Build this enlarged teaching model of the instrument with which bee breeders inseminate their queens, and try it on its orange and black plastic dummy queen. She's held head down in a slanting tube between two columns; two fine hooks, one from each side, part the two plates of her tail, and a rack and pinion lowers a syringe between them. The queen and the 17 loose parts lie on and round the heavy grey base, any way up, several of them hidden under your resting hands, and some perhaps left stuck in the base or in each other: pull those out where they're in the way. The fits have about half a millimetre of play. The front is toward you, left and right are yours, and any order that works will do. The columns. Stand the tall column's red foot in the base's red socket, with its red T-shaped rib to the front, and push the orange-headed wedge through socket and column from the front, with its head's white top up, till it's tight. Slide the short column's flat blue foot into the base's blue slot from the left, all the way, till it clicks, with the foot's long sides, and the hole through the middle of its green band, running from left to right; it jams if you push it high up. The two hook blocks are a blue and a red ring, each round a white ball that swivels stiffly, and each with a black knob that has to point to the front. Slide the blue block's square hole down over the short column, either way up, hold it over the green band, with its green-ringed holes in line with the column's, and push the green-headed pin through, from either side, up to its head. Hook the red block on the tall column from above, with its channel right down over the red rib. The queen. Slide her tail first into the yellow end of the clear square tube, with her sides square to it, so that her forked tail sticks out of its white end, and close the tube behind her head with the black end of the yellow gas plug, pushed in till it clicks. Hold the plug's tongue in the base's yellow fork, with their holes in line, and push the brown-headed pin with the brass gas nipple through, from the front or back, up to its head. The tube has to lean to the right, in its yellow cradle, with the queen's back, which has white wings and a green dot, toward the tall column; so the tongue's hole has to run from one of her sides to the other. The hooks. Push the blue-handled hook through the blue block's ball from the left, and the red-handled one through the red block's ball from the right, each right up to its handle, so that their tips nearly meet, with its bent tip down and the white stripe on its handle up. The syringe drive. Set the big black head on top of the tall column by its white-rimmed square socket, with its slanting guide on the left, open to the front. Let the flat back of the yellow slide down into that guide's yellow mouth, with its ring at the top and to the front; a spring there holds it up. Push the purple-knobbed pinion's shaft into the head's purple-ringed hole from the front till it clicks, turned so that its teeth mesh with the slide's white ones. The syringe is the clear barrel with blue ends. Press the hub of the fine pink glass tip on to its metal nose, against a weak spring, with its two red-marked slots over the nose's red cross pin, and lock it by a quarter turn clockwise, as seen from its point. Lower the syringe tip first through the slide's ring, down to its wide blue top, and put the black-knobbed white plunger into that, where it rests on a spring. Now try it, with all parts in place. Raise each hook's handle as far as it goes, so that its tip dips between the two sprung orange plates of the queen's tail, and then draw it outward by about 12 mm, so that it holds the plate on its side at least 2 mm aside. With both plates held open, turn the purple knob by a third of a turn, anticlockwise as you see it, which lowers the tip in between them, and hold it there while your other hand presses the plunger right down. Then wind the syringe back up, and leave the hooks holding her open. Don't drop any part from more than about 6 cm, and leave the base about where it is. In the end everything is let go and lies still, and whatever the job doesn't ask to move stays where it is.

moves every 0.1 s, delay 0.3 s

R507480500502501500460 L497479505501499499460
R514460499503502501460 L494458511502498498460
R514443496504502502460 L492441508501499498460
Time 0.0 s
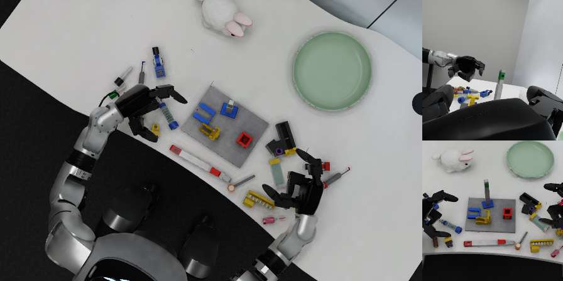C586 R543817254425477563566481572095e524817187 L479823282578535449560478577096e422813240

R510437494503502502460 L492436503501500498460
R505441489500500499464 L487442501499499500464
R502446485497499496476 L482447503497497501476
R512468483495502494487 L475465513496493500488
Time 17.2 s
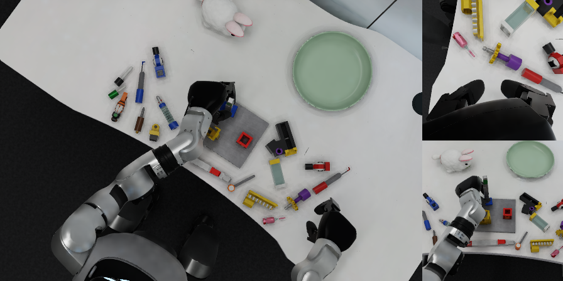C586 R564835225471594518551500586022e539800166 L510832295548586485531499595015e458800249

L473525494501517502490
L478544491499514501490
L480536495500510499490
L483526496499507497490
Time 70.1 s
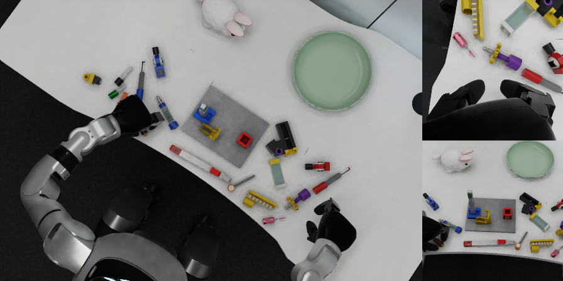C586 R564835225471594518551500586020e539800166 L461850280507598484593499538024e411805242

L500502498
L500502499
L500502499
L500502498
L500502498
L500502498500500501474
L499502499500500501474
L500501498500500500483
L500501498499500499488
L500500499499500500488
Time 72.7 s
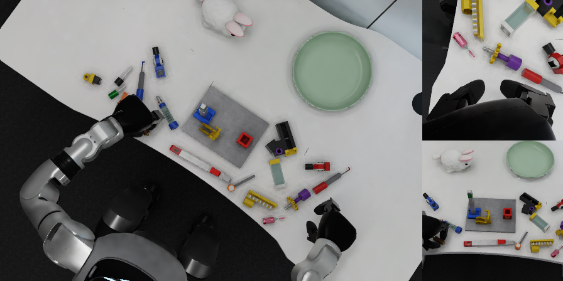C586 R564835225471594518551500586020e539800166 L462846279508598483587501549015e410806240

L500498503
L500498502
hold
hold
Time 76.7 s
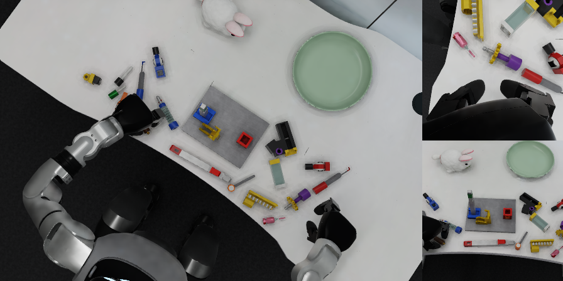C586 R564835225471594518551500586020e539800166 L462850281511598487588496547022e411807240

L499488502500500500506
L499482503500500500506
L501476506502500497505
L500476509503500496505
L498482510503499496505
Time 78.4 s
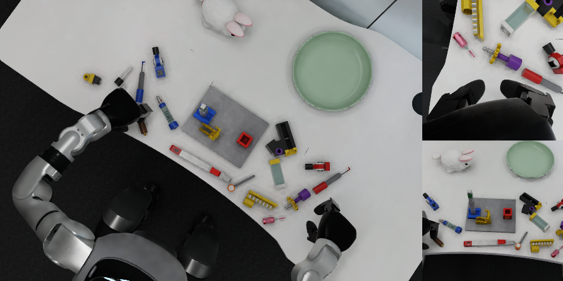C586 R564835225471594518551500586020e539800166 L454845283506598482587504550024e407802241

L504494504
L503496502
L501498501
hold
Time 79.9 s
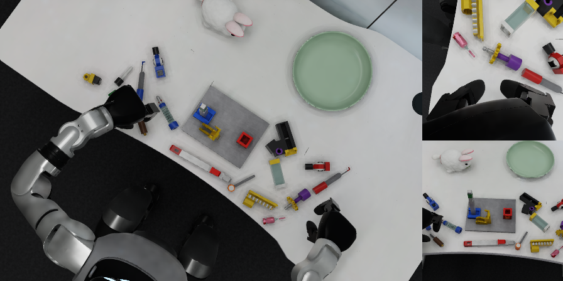C586 R564835225471594518551500586020e539800166 L459837283508598484592498538024e408800244

L502511496499503501500
L502511496499503501500
L502511497499503501500
L501509497
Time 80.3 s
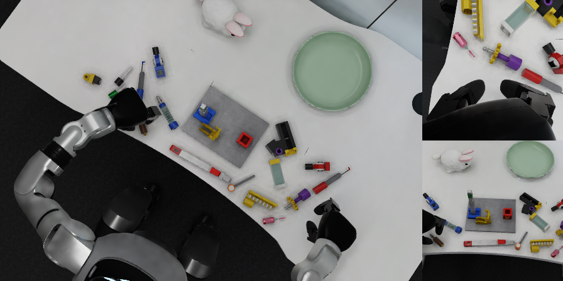C586 R564835225471594518551500586020e539800166 L460840282507598484594499535024e409801244

L501506498
L500504498
L500504498
L501503498
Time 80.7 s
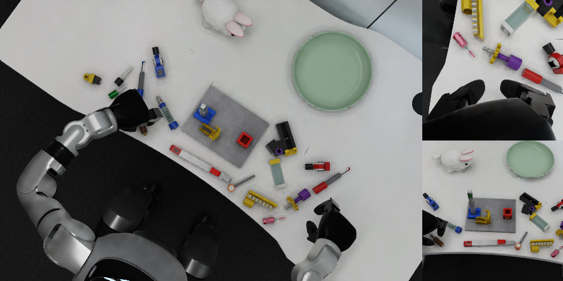C586 R564835225471594518551500586020e539800166 L460842282506599484594499533024e410802244

L500503498
L500502498
L500502499
L500502499
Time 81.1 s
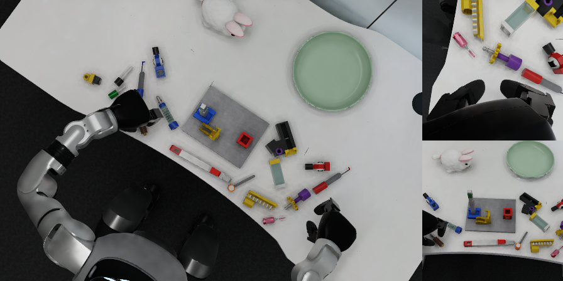C586 R564835225471594518551500586020e539800166 L460843281506598484594500533024e410802244

L500503499
L500506499
L500510498
L500511498
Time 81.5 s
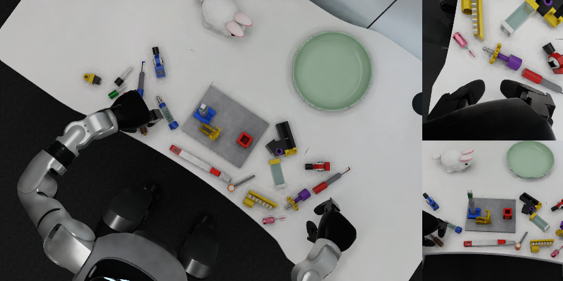C586 R564835225471594518551500586020e539800166 L460843281506598484595500533024e410802244

L500511498
L500509498
L500509498
L500509498
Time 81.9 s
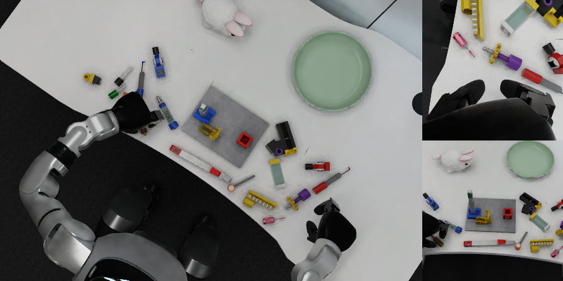C586 R564835225471594518551500586020e539800166 L461847281506598484595500533024e411803244

L500509498
L499506499
L500503499
L500502499
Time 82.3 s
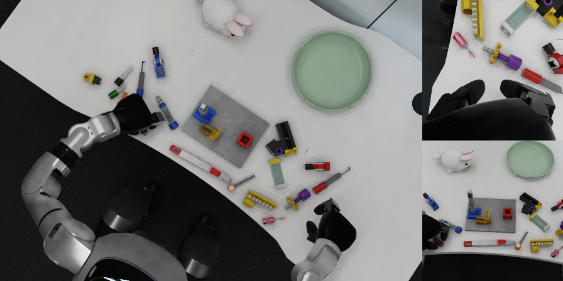C586 R564835225471594518551500586020e539800166 L461850280506598484595500533024e412804243

L500502499
L500502499
L500502499
L500502499
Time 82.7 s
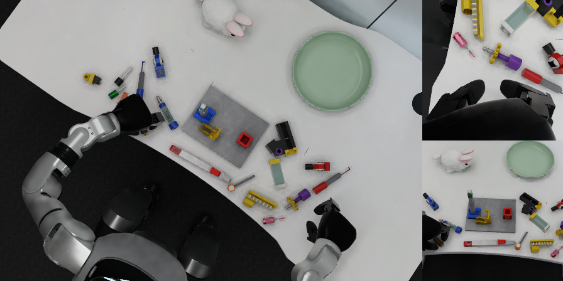C586 R564835225471594518551500586020e539800166 L461850280506598484595499532024e412804243

L500502499
L500502499
L500502499
L500502499
L500502499
L500502499
L500502499500500500477
L500502499500500500477
L501501499500500500486
L499501499500500500488
L499501499500500500488
L500500499500500500488
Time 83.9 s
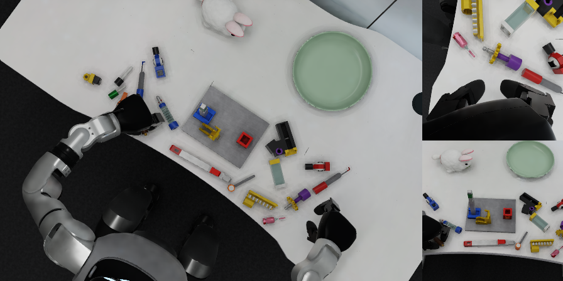C586 R564835225471594518551500586020e539800166 L461850280506598484595499532015e412804243

hold
hold
hold
hold
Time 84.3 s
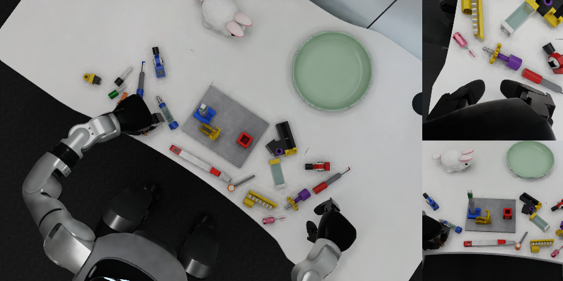C586 R564835225471594518551500586020e539800166 L461850280507599484594499533015e412804243

L499492500
L499483500
L503482501500489499490
L508484505502477497490
L507490506502481497490
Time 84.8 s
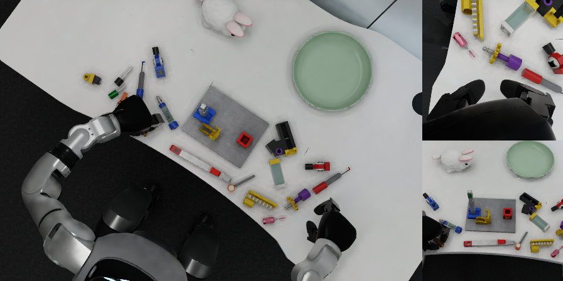C586 R564835225471594518551500586020e539800166 L460849279504598483595502532015e411805242

L503491507503490499490
L500494506502497500490
L501496504
L501497504
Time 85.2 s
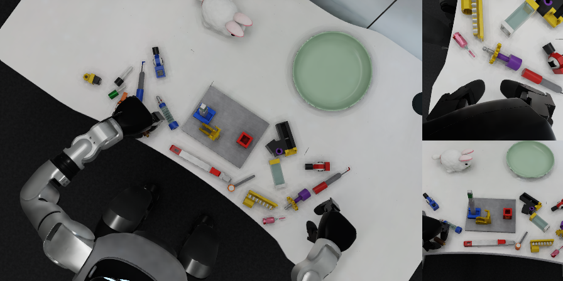C586 R564835225471594518551500586020e539800166 L462846279509598484587501549015e410806239

L501497504
L501497503
L501498503
L500498502
hold
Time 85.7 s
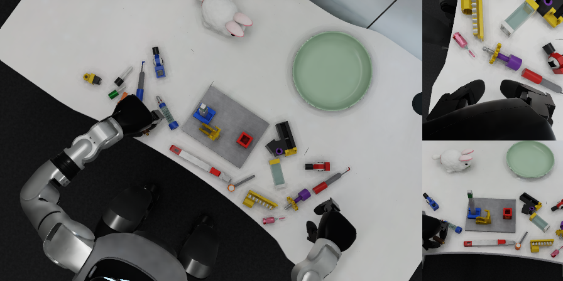C586 R564835225471594518551500586020e539800166 L462846280509598485587500550015e410806239

hold
hold
hold
L500504499501502499490
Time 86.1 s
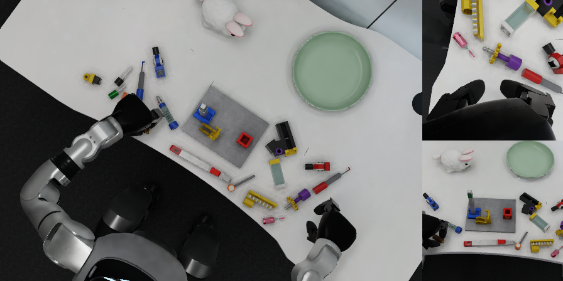C586 R564835225471594518551500586020e539800166 L462845280509598485586499550015e410806240

L500508499
L499508499
L500509498
L501509497
L501508498
L501507498
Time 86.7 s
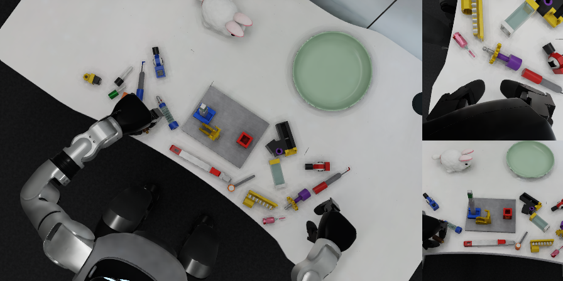C586 R564835225471594518551500586020e539800166 L462847281510599487587498549015e410806240

L502508498
L502507498
L502505498
L501503498
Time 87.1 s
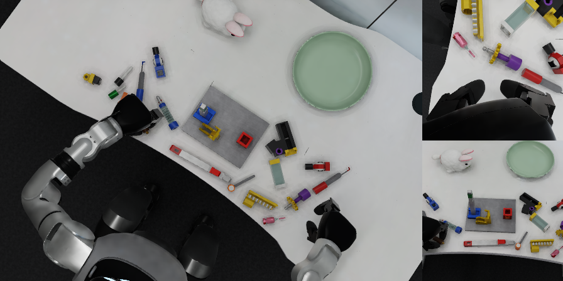C586 R564835225471594518551500586020e539800166 L461849281510599487587498549015e411807239

L502501497
L502501497
L502501497
L502502497
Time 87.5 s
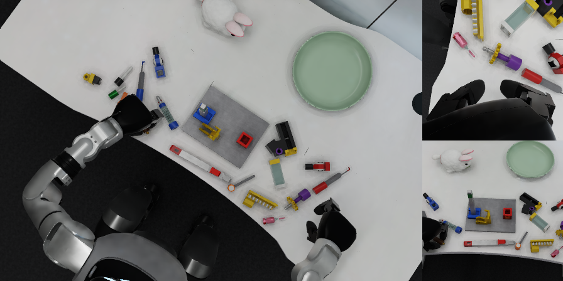C586 R564835225471594518551500586020e539800166 L461850281510599487587498549015e411807239

L501501498
L501501498
L501501498
L501501498
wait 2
L499501500499501500518
L499501500499501500518
L499501500500500500515
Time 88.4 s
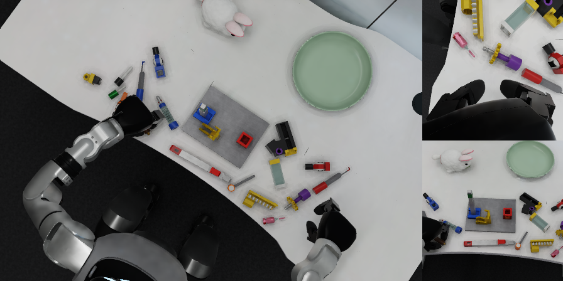C586 R564835225471594518551500586020e539800166 L462850280510599487587498549015e411807240

L498502500500499501510
L498502500499499501508
L498502499499500501507
L498502499499500501507
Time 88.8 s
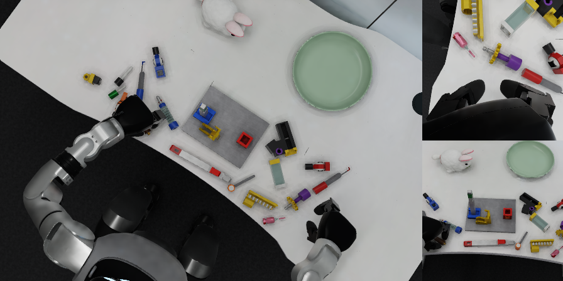C586 R564835225471594518551500586020e539800166 L463850280511599487588497548021e412807240

L497502500500500501507
L498501500500500501506
L498501500500500501506
L498501499499499501506
L498501499499499501506
L498501500499500501506
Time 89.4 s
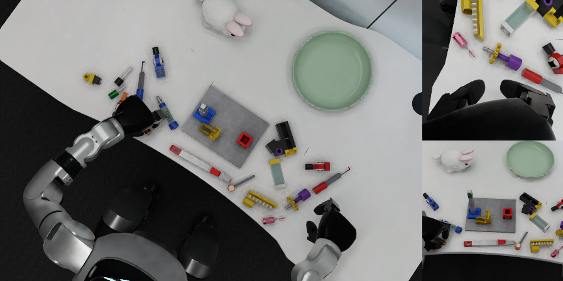C586 R564835225471594518551500586020e539800166 L463850280511599487588497547021e412807240

L498501500500500500506
L498501500500500500506
L499501500500500500506
L499501500500499501506
L499501500500499500506
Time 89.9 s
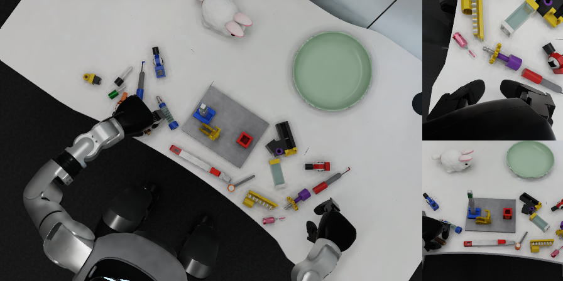C586 R564835225471594518551500586020e539800166 L463850280511599487588497547021e412807240

L499501500500499500506
L499501500500499500506
L499501500500500500506
L499494501500500500506
L498488502500500500506
L498481503500500500506
L502475505501500497506
L502476508502500496505
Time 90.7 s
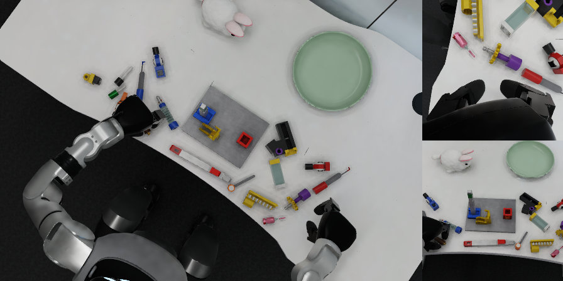C586 R564835225471594518551500586020e539800166 L461850280507599485588501547022e411807240

L499482509503499496505
L498487510503499496505
L500488509503500496505
L500489509503500496505
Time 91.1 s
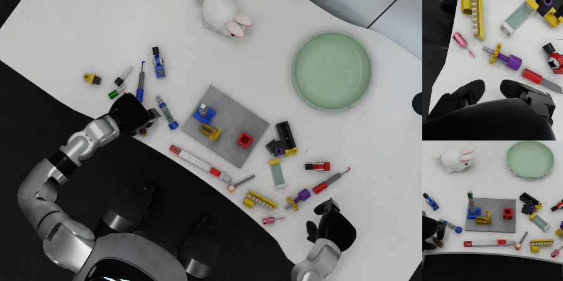C586 R564835225471594518551500586020e539800166 L458846281506598483587503549023e409805240

L500488510503500496505
L500488510503500496500
L501489509502500496500
L504489508503500496500
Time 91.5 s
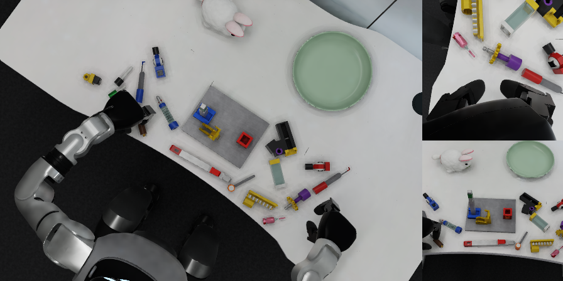C586 R564835225471594518551500586020e539800166 L456845282505598483587504550024e408803240

L506490507503500496500
L506489507504501496500
L507489507504501496500
L507489507504501496500
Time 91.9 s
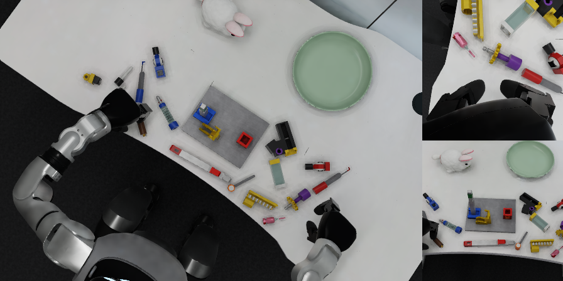C586 R564835225471594518551500586020e539800166 L454845283505598482586505550024e407803241

L506492505503500496500
L504495502
L503497501
L502499500
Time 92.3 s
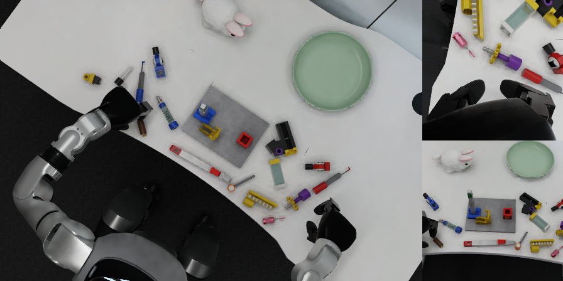C586 R564835225471594518551500586020e539800166 L455843284507598484586502550024e408802241

hold
hold
L506484497500507500496
L511468493501514500500
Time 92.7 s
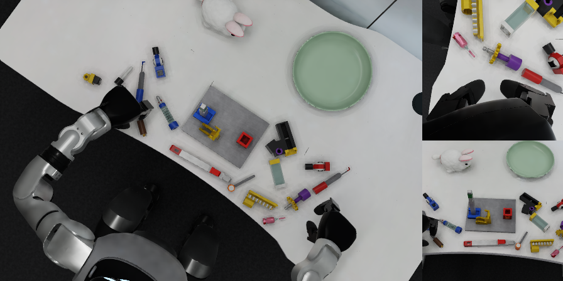C586 R564835225471594518551500586020e539800166 L456842284509598485587500550024e408802242

L510480492501514500500
L507501492500510500500
L503514495499505501500
L500516496499504502500
L499514497499503502500
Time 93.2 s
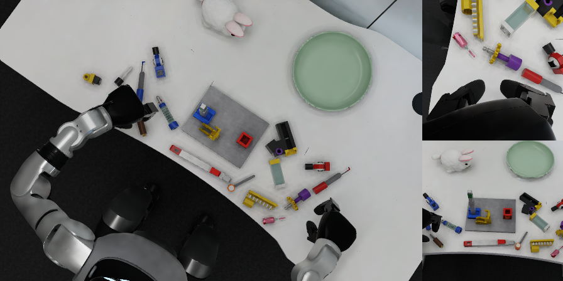C586 R564835225471594518551500586020e539800166 L459835282508599485593498537024e407800243

L499512498500503501500
L500511498
L500511498500502501500
L500511498499503501500
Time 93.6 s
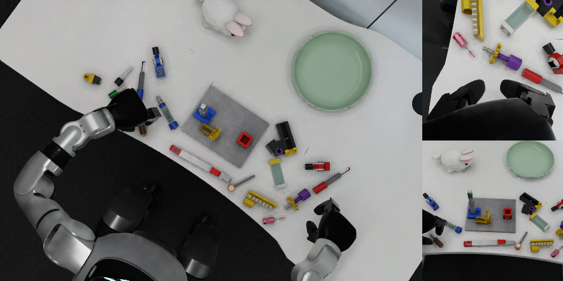C586 R564835225471594518551500586020e539800166 L460840281507598484594499533024e409801244

L499509499
L499506499
L499504499
L499503499
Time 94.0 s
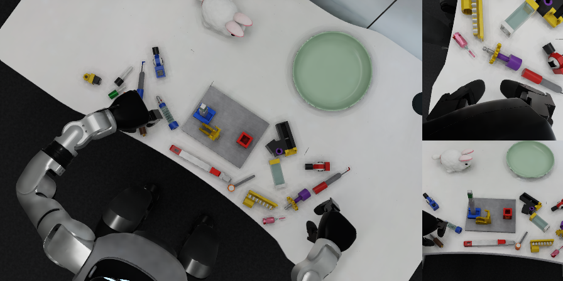C586 R564835225471594518551500586020e539800166 L460842281507598484595499531024e410802244

L499502500
L499502500
L499502499
hold
L500502499
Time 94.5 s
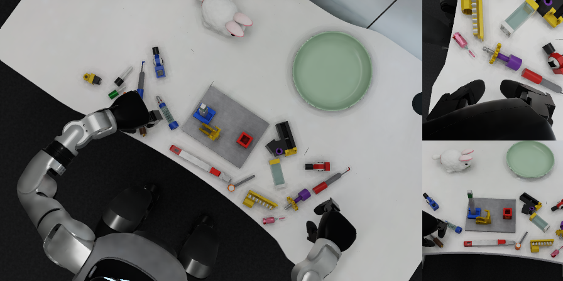C586 R564835225471594518551500586020e539800166 L460843281506598483595499530024e410802244

L500503499
L500506499
L499510499
L500511498
L500511498
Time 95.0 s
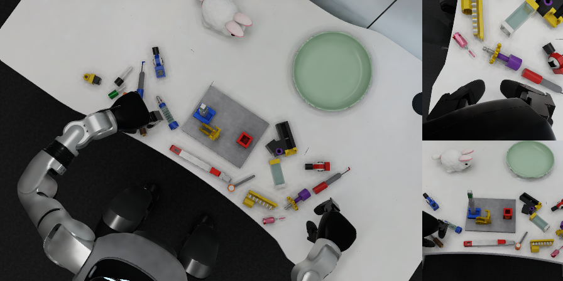C586 R564835225471594518551500586020e539800166 L460844280506598483595499530024e410802244

L500509499
L499509499
L499508499
L500508498
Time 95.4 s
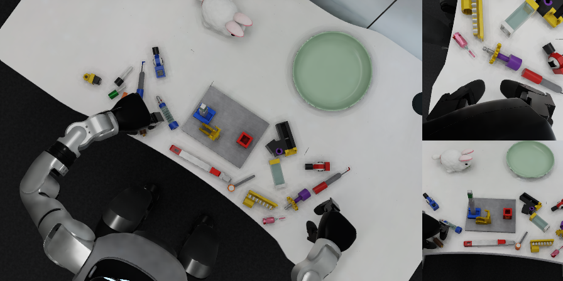C586 R564835225471594518551500586020e539800166 L460848280506598483595499530024e411804244

L500505499
L500503499
L501502499
L500502499
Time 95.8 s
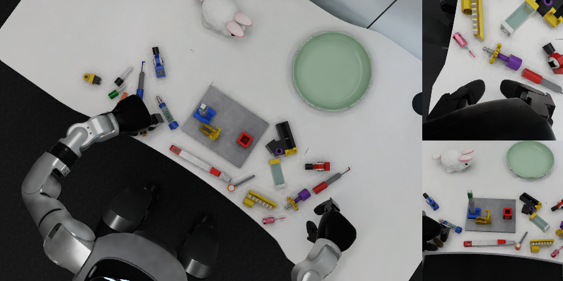C586 R564835225471594518551500586020e539800166 L460850279506598483595499530024e412804243

L500502499
L500502499
L500502499
L500502499
L500502499
L500502499
L500502499
L500502499
L500502499
L500502499500499501478
L500502499500499501478
L501501499500500500486
